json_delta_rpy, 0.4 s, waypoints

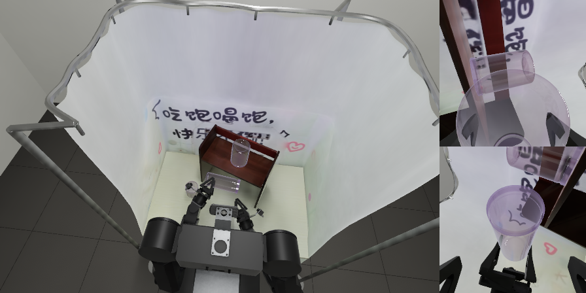R 302 -65 285, 79 45 41, 49 -8 -87, 100. L 388 69 320, 85 -45 27, -28 4 96, 64. Camera -187 0 1461, 57 4 -82, 10 -99 2

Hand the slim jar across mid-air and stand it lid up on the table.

{"right": {"position": {"x": 72.1, "y": 38.9, "z": 33.4}, "rotation": {"roll": 0.1, "pitch": -0.8, "yaw": -0.7}}, "left": {"position": {"x": -1.9, "y": -0.1, "z": -2.4}, "rotation": {"roll": 0.1, "pitch": 0.2, "yaw": -0.2}, "grip": 0.54}}
